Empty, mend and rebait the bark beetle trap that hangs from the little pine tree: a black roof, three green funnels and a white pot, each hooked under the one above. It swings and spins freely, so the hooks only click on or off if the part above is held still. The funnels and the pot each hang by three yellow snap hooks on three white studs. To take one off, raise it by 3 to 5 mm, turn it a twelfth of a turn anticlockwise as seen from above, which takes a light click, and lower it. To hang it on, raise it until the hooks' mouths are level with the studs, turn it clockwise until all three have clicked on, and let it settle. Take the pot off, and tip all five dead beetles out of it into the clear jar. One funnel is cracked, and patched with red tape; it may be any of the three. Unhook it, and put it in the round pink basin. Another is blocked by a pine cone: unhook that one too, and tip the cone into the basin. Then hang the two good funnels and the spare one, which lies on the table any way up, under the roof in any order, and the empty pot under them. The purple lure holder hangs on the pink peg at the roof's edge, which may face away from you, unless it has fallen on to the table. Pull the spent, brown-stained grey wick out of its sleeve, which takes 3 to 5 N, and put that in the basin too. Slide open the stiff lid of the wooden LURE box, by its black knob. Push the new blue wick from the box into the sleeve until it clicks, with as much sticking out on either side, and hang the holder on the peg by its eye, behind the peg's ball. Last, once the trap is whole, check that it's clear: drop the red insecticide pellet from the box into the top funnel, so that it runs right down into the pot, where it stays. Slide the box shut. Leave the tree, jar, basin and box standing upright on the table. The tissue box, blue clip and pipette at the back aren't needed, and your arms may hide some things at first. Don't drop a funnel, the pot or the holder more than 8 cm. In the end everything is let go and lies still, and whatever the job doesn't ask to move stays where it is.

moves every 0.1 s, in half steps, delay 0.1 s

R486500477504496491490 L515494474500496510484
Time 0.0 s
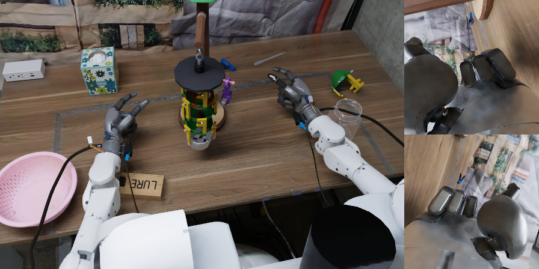C551 R555705475407498536471448420094e612680339 L453705448585495553457552574099e441680304

R472500454509490483490 L532488451500492522484
R466504443510488481500 L542488437500492524494
R464506440508488481492 L543490433498492522490
R463502438510488479491 L543490431498492522489
R464502442510490481500 L541488434500492522500
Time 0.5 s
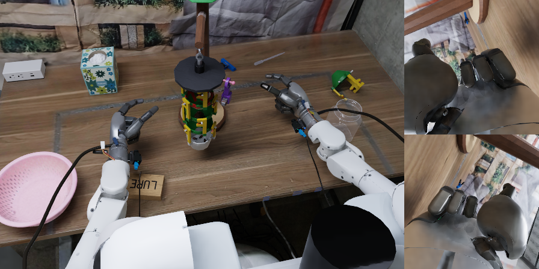C551 R549705465405509529470459414078e617679334 L459702437580511559442543570074e438679291

R464504442508490481491 L543490435500492522490
R462504440508488479491 L543490433498492524489
R466502443510488481500 L542488437498492522495
R464504440510488481491 L542488437498492522490
R465504438510488479490 L543488433498492524489
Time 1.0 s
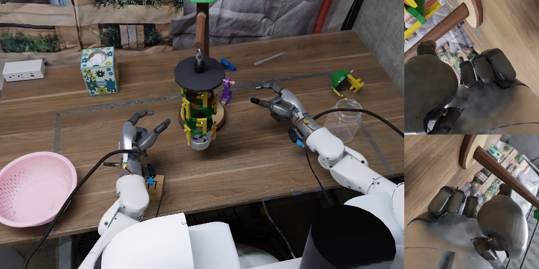C551 R541705451405524522472472408063e624677328 L468698423570527566429528564058e436675276

R464502442508488481500 L545490435498494522500
R464502442508488481491 L545490435498492522490
R462502440510488479491 L545492433498492524489
R466502441510490481500 L547490435498492520500
R464502440508490481491 L547492435498492520490
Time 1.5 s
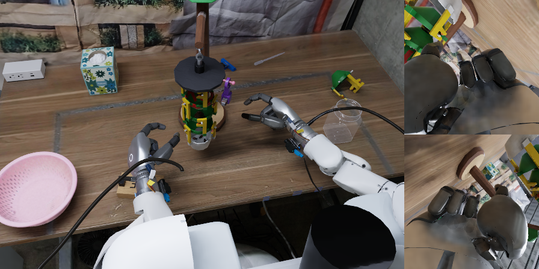C551 R532705438409539515477485404046e630674325 L477694408557541571419511558038e437672266

R466502443508488481490 L546492437498492522489e537504452
R467500447507488483500 L543492443497494518500e546506450
R480500464506494489500 L528500460495494507500
R482500468504494491491 L514504480
R483504470504494491491 L505502493
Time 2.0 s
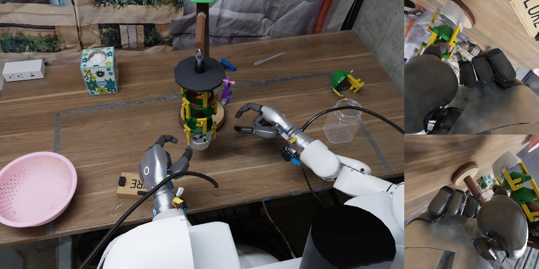C551 R526705427414550512483494402035e634671322 L485692397545550574415499553027e443672257

R483502472503494493500 Le523504484
R486502477503496493500 Le528504481
R490502480503498494500 L496504497
R491500482503498494500 L496504499
R491502484501496494500
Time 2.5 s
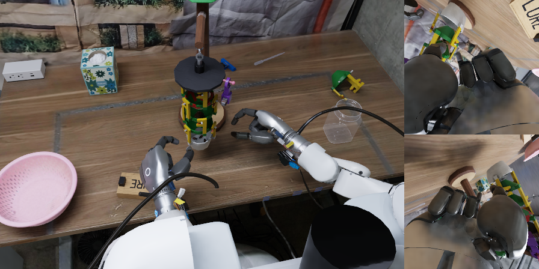C551 R522706421417555511486498401028e635670322 L486692396545550574415500552027e447673255

R490502486501496494500
R490502486 Le516502489
R494500489 Le521502488
R497502493 L498504498
L498504498
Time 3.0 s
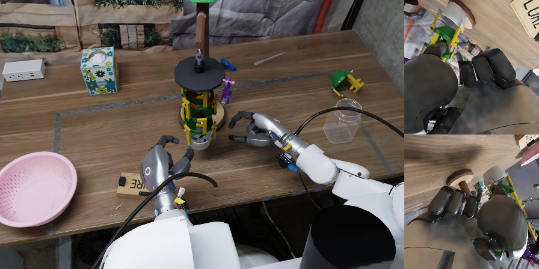C551 R520706418419557509488499401028e635670321 L486691396545550574415499553027e449673253

hold
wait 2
R482502497502500498500
R466504496
R468500496
R472498499
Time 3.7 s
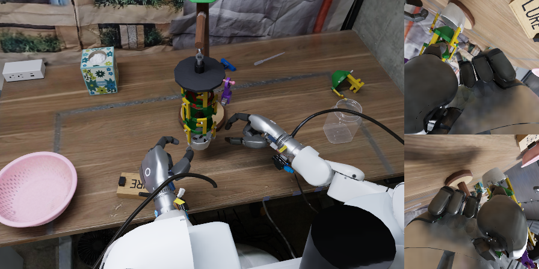C551 R517707418419558510488500401028e634671322 L486692396545550574415499552027e449673253

R471498501
R472498499
R476498500
R479498502
R481500503
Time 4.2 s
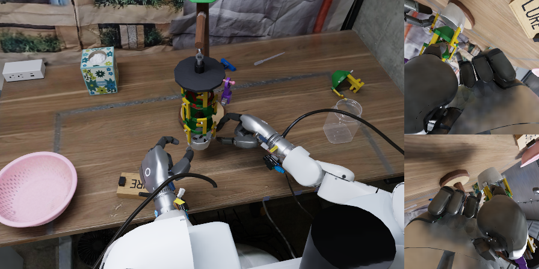C551 R511706418419558510488500401028e630674323 L486692396545550574415499552027e449673253

R484500501
R484500501
R487498502
R489498502
R494500501
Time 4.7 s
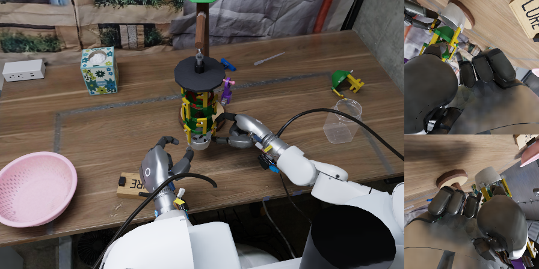C551 R508706418419558510488500401028e628676324 L486692396545550574415499552027e449673253

hold
R498500500500498500472
R498498500500498500472
R500498500500498500494
R500498500500500500494
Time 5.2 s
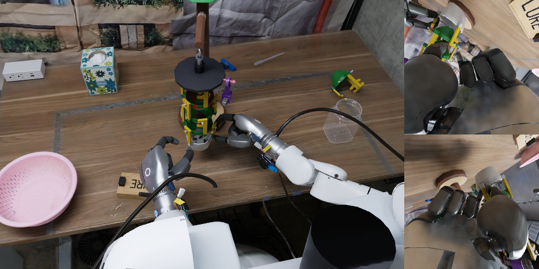C551 R507707418419558510488500401008e627676324 L486692396545550574415499552027e449673253

R500498500500500500494
hold
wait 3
R499498496500514500494
R498500491500530500494
R488500477500536502494
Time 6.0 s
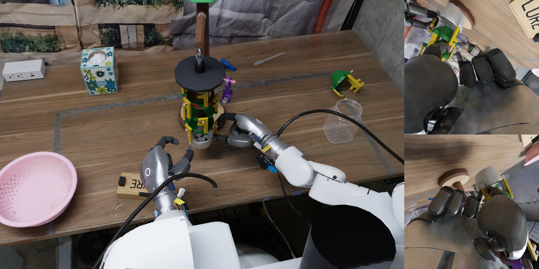C551 R508706419421559516481501402008e625678322 L486692396545550574415499552027e449673253

R485500473497534504494
R486500477497534504494
R487500481498536502494
R483502481498536502494 L515502519500498502500
R481502480498534502494 L528502538500494502500e545538533
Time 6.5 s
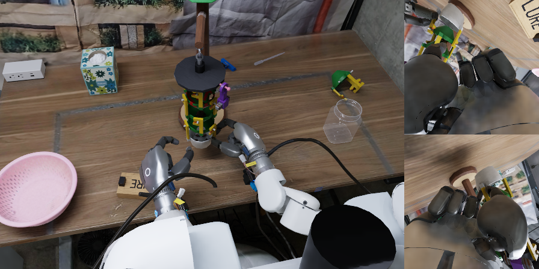C551 R507706416430558541450501413008e611686311 L486692396544551574415499552027e450674254

R486504485498520502494 L527498531e540532526
R492504490 L525498529500498498500
L521502530500496500500
L525498531
L517496519
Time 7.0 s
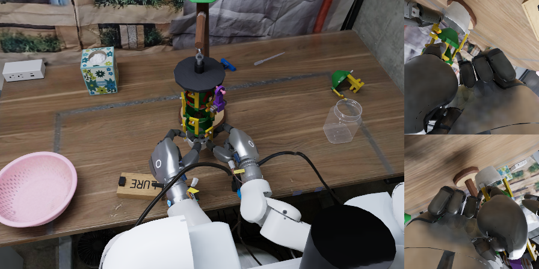C551 R505706414435558548440500420008e601689306 L491693404541551575413499549027e457680260

L513496517
L511500516
L513498517
L511498516
L512498514
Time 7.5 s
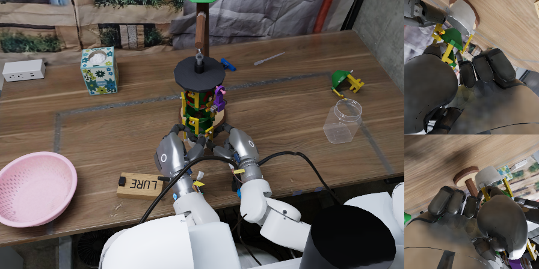C551 R505706414435558549440500420008e601689306 L493693408541551576412499548027e460683264

L510500514
L508500512
L506498509
L505498505
L504498503
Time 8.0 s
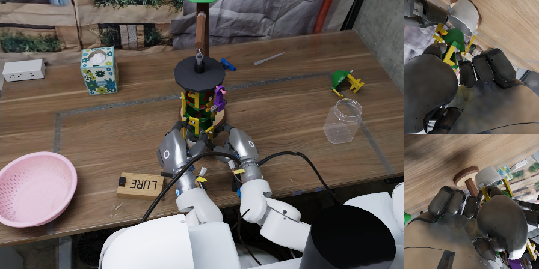C551 R505706414435558549440500420008e601689306 L495693410541551576413499548027e461684267

L504500501500500502473
L502500500500500502473
L502500500500500500495
L502500500500500500495
L502500500500500500495
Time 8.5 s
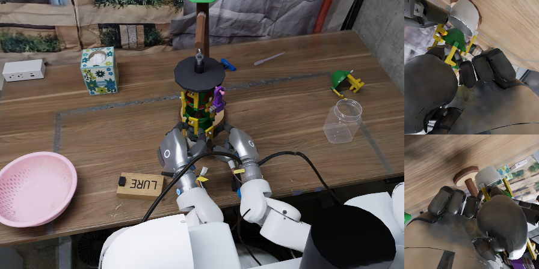C551 R505706414435558549440500420008e601689306 L495692410541551576412498548008e461684267

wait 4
R498498500
R498496500
R498494498500500502494
R498492498
R500494502499488504494
R503494507500478502494
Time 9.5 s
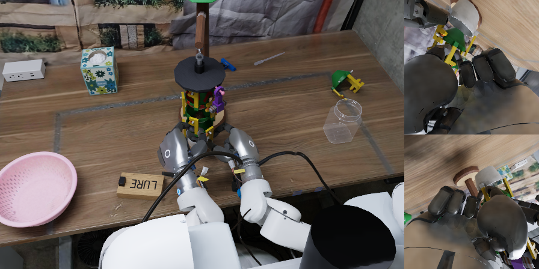C551 R505706414434558548441499419008e603689306 L495692410540551576412498548008e461684268

R508494512502472500494
R506494511502472500494
R506494511502474500494
R504494511502474500494
R504494513502472500494
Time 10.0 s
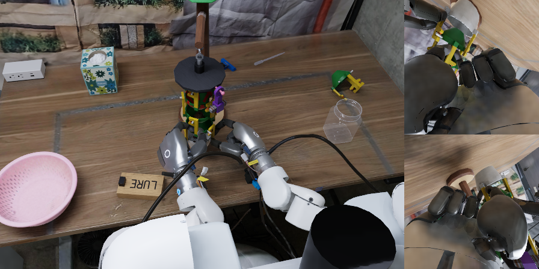C551 R506706416425558531461499408008e616684313 L495692410540551576412498548008e461684268

R504494513502472500494
R504498513502472500494
R503502515502472500494
R504502513502478500494
R504500511502490500494
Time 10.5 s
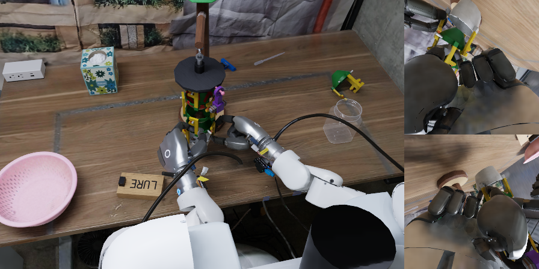C551 R506707418419557512484498401008e625678322 L495692410541551576412498548008e461684268

R501498506
R500496502
R500494500
R498494500
R498494500
R498496500
R498496500
R498496500
R498496500
R498496500
R500496500
hold
R500512500
R502530500
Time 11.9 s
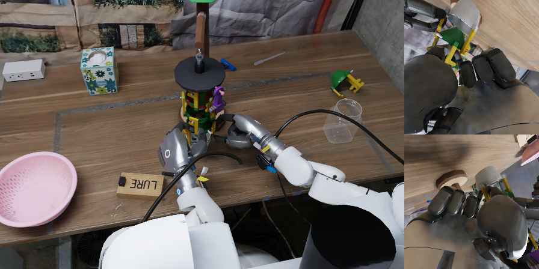C551 R507707419418557510487499401008e626677324 L495692410541551576412498548008e461684268

R502554498
R502566498
R525554497
R549536497
R571516499
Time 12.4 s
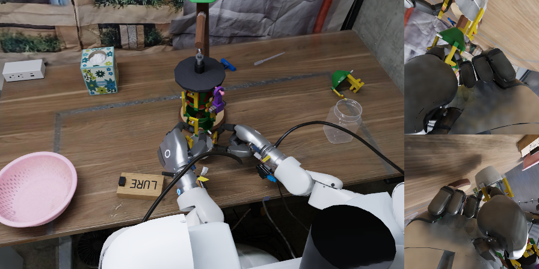C551 R510718418418556510487499401008e625678323 L495692410541551576412498548008e461684268

R579506501
R569498501501502496494
R564486504501500494494
R564474504499498492494
R560474507499498492494
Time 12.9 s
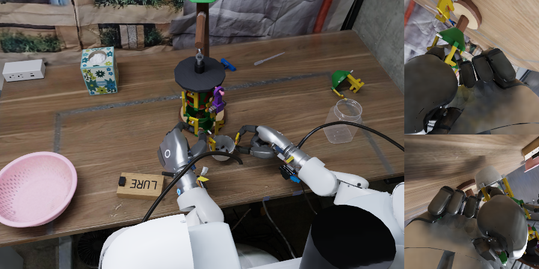C551 R526718418420559510487499401008e635669321 L495692410541551576412498548008e461684268

R566460514498496487494
R578446521497494481494
R588428531500492478494
R586426528500492478494
R587428526498492475494
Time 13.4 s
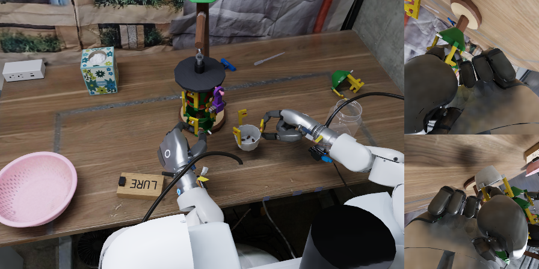C551 R545707422428570504491497400008e648651323 L495692410541551576412498548008e461684268

R587430526498492475494e529402499
R585432526498490475494e516444479
R594432530498494477494
R587438535500496480494
R576450530501498484494e502516480
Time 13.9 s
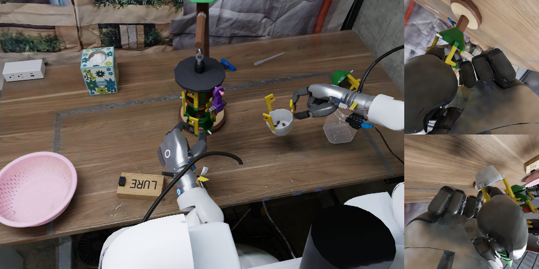C551 R566692427444583496498494400008e654632323 L495692410541551576412498548008e461684268

R567462525501498486494e498526487
R566464529500498488494
R567464531501496486494
R570472529499496486494e495508513
R570478527499496486494e495514515
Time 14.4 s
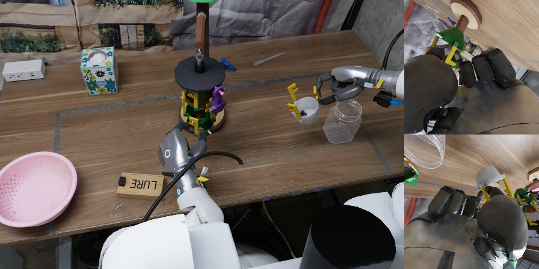C551 R583685432456590492502492400008e655633322 L495692410541551576412498548008e461684268

R570480529500498488494
R570482527501498486494
R573488526499496484494
R573492524497496483494e492502531
R575496524497498485494e490512533
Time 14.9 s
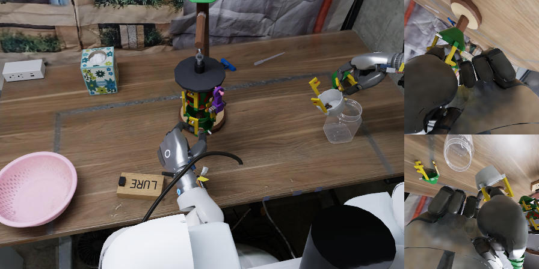C551 R600682438469594489505490401008e654631328 L495692410541551576412498548008e461684268

R570492527498498487494
R572490530499496486494
R571492525498496487494e488500543
R548498515498498491494e487528528
R532494516501500496494
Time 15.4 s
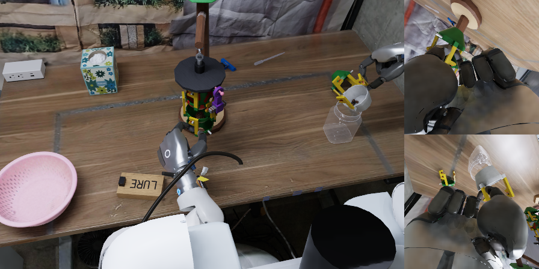C551 R617682442482597485507486401008e652630336 L495692410541551576412498548008e461684268

R529488518501498494494
R534494514499500494494
R526498511499500496494e485524524
R521498508501498496494e486526522
R512492510
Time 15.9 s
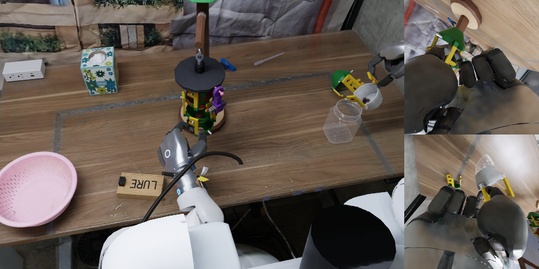C551 R625682444487598483508484402008e649634342 L495692410541551576412498548008e461684268

R516486511502500498494
R517498507
R513500506499500496494
R513500505
R507498503
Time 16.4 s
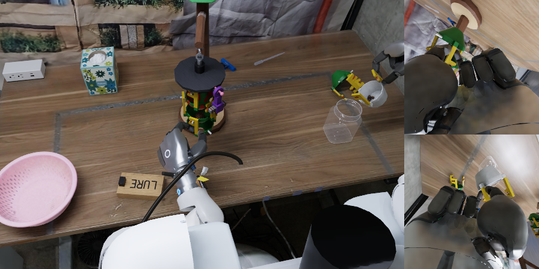C551 R628680446489598484508485401008e647635345 L495692410541551576412498548008e461684268

R504500501
hold
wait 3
R489504502503490486494
R479510504503482472494
R466508506506476469494
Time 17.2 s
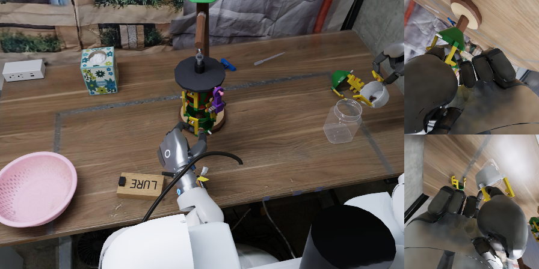C551 R628682446497599484510485402008e647634346 L495692410541551576412498548008e461684268

R466506506506476469494
R469506502506476469494
R467508502508476469494
R467508500507474471494
R468506498509472473494
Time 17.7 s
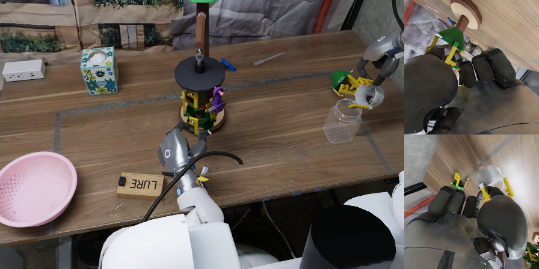C551 R622684447527596492525485405008e646633348 L495692410541551576412498548008e461684268

R472504497509470473494
R472504495511470476494
R474502495511470476494
R477504494511470476494
R479502492513470476494e497516495
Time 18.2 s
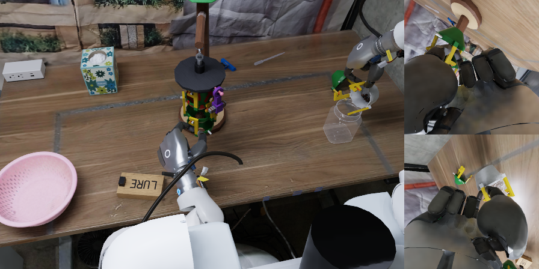C551 R616685447548587510545485412008e646634349 L495692410541551576412498548008e461684268

R478502490512470478494e498520491
R478500490514470478494
R480498488516472479494
R483498483518472479494
R485498481520472479494e507530465
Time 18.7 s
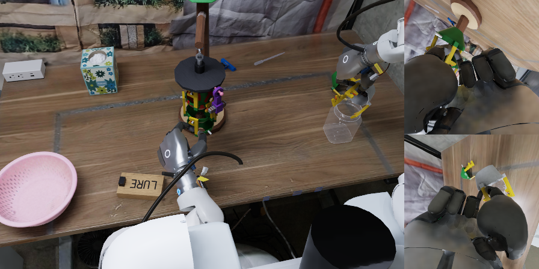C551 R612685445559573534563484424008e647637345 L495692410541551576412498548008e461684268

R488498479520474481494e505536464
R483498481517478487494
R491494484514484488494
R490496486512484488494
R490498486515482486494
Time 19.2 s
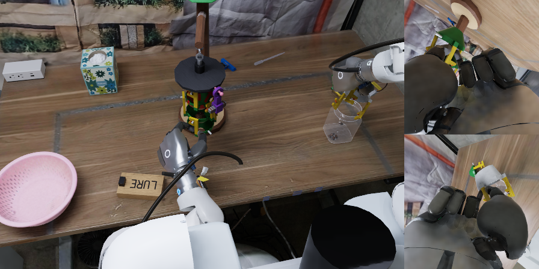C551 R609685441561557555574485435008e648642337 L495692410541551576412498548008e461684268

R488498486514482488494
R492500488507490495494e511492476
R497500493e510480488
hold
hold
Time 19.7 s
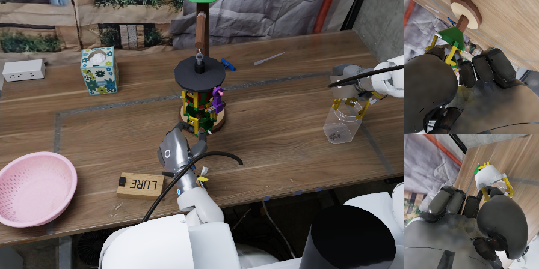C551 R608684439558549565579485440008e650643332 L495692410541551576412498548008e461684268

hold
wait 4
R503496507493508507494
R508494514485518514494
R518490522483524513494
R518492522481524515494
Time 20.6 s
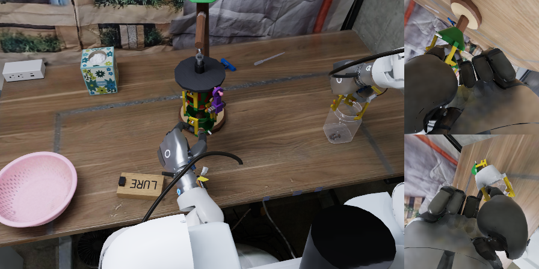C551 R608684440559557557575486436008e649640336 L495692410541551576412498548008e461684268

R516492521481524517494
R516492523483526517494e479504547
R508494524485524517494e475520544
R496496524486522522494
R492492523490520522494
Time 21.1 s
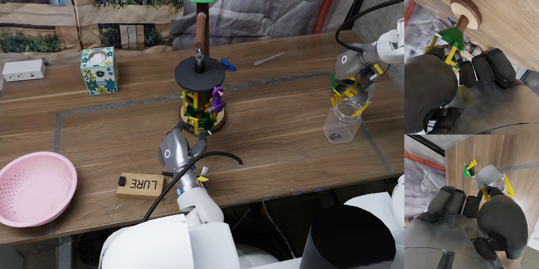C551 R610682444558574534563485424008e646637346 L495692410541551576412498548008e461684268

R488496522494520521494
R478500518496518524494
R472502517498518524494
R468502518500518524494
R462504519501518527494
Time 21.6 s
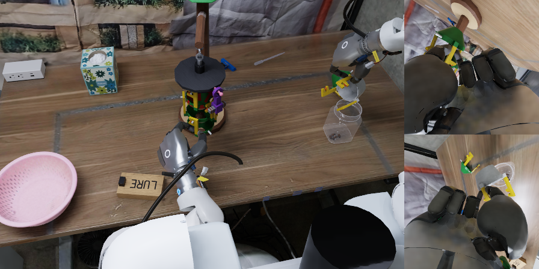C551 R605681449546586522552494415008e644640349 L495692410541551576412498548008e461684268

R463506515503518527494
R467506512502516523494e498520487
R470508509502514523494e499518486
R468510508502514523494
R466516508502514525494
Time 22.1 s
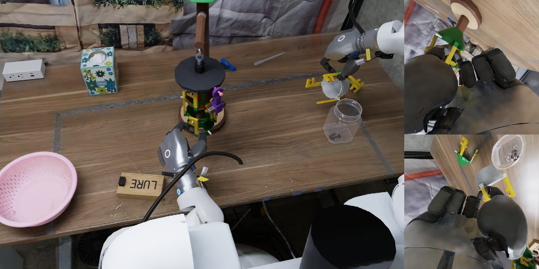C551 R597682453530594518539506408008e642646347 L495692410541551576412498548008e461684268

R464516508502516525494
R466518508501518527494
R464520508503518527494
R462524505503518529494
R461526503503518529494
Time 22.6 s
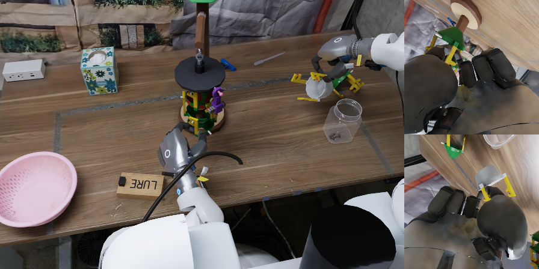C551 R588686456510598518522515404008e639656342 L495692410541551576412498548008e461684268

R461530503502520531494
R459530503502520531494
R457534500502520533495
R457536500502522535495
R457540500502522535495
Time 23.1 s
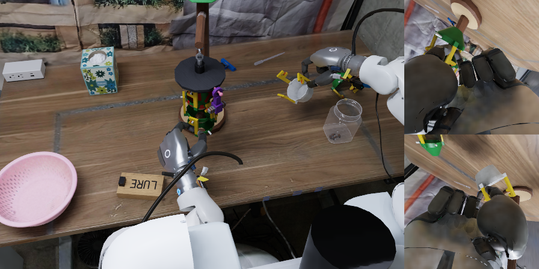C551 R578692457486597521499521402008e632669334 L495692410541551576412498548008e461684268

R458540498502522533495
R458538496500520531495
R458538496501518529495
R460536499503516529495
R460536497501516529495
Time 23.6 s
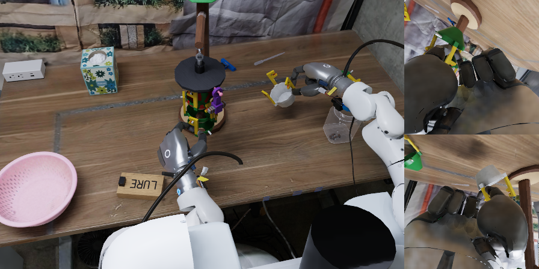C551 R569700458465589528476521405008e620680324 L495692410541551576412498548008e461684268

R464538497501518529495
R462536499501518529495
R460538497501518529495
R460538499501518529495
R460538499501518529495e451516479
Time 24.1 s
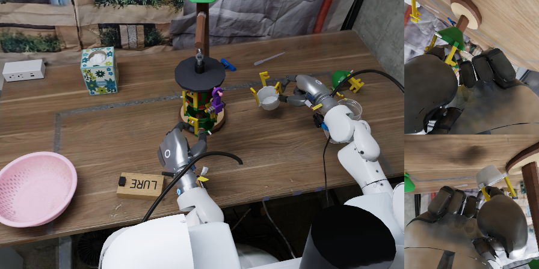C551 R560707459449577538456514411008e607687317 L495692410541551576412498548008e461684268

R460538499501516529495e452512483
R456542498501516529495
R454544497500518531495
R466530496500510520495
R474528495500506512495
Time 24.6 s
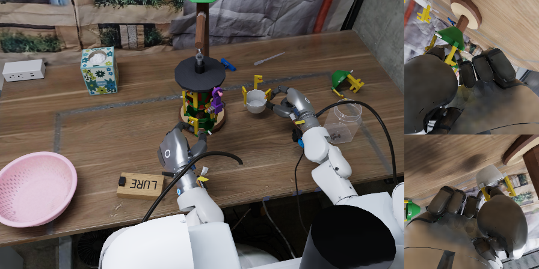C551 R552716459439562548440503420008e594690313 L495692410541551576412498548008e461684268

R484526501502506511495
R482524499500504510495
R488520500
R492514501
R492514501
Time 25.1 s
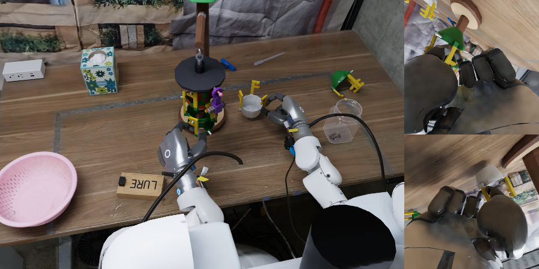C551 R550721459437558551437499422008e590690313 L495692410541551576412498548008e461684268

R492514499
R492510501
R494510501
R494510501
R494508499
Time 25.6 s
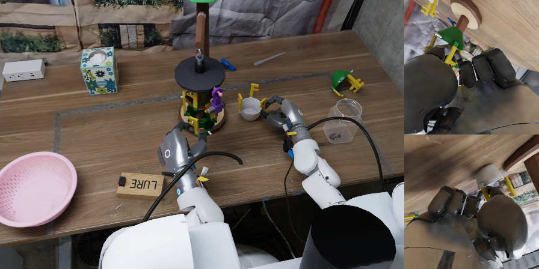C551 R550725459437558551437499422008e590690314 L495692410541551576412498548008e461684268

R494504499500498500522
R494498501500498500522
R494496501500498500515
R494498501
R496498499
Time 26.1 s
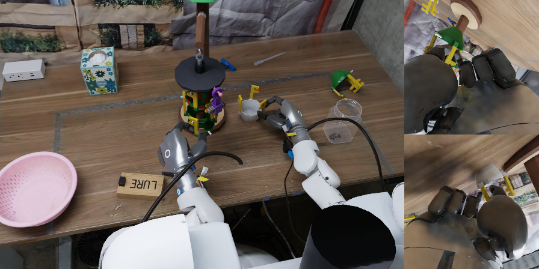C551 R550726459436558551437499422024e591690314 L495692410541551576412498548008e461684268

R496500499
R496500499
R496502499
R496502499
R496500499
R496500499
R496500499
R496500499
R496500499
R496500499
R496500499
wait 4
R516500489 L496500501500514500495
R535500476 L489500504500528500495
R548498472 L477500506502532502495
R548496474500498500500 L475500505502532502495
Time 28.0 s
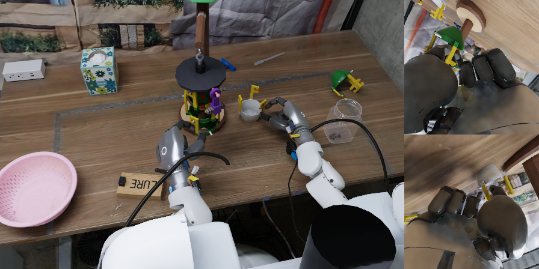C551 R553725457436558550438499422024e593690312 L495692411551550570420499559007e453682268

R534476484502488500500 L477500506501532504495
R524464492502482500500 L476500508501532504495
R514454501502480500500 L477500512501534504495
R506456503502480500500 L477500514501534504495
R495454503502480500500 L477500516501532504495
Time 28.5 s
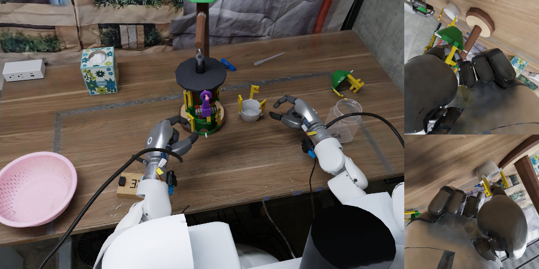C551 R558719453429557541449498414024e601689311 L493692412570550551441499581007e436674271

R488456500502478502500 L479500514501532504495
R478454496502474502500 L484500511502518502495
R475454493502472502500 L486500510
R467450490502468502500 L497500504
R460448486504464503500
